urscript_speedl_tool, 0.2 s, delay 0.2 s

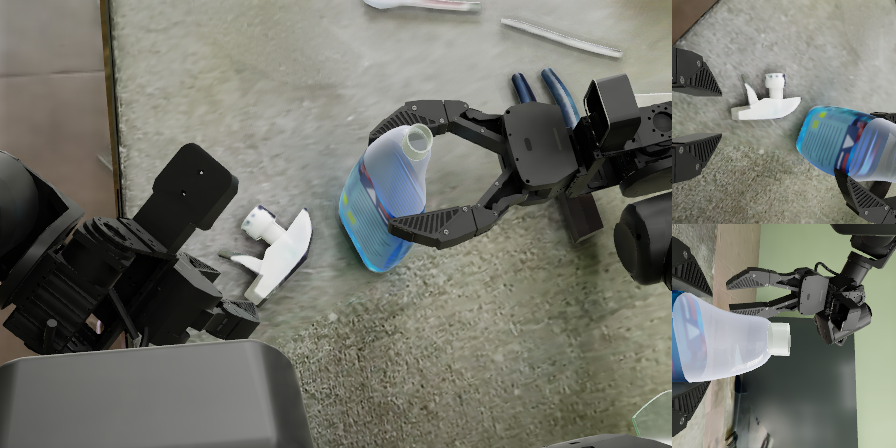R 186 933 402, -97 14 -21, -21 0 98, 79. L 50 969 298, 39 89 24, 72 -13 -68, 38. Camera 1056, 14 92 36, 99 -15 0

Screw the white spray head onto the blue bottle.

speedl(in_tool([0.000, 0.000, 0.000, 0.00, 0.00, 0.00]), a=5) # right
rq_move(165) # right
speedl(in_tool([0.022, 0.021, 0.084, 0.30, -0.23, -0.04]), a=5) # left
rq_move(160) # left
